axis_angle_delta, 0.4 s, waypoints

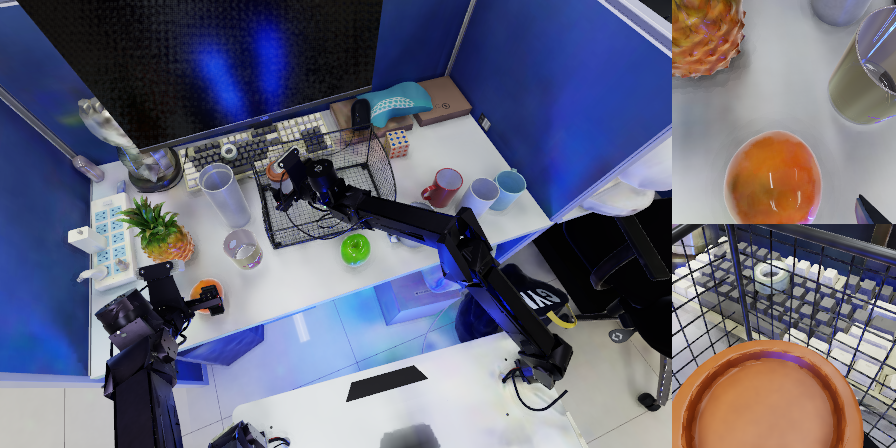R 570 140 90, 72 59 -35, 64 -77 1, 73. L 308 371 116, 66 -7 -75, -2 -100 7, 87. Camera 67 120 773, 44 -11 -89, -24 -97 0

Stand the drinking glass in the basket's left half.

right position: -2.6 -2.1 7.0; rotation: 0.66 -0.74 -0.12 0.3; gripper: 7.4
left gripper: 8.8
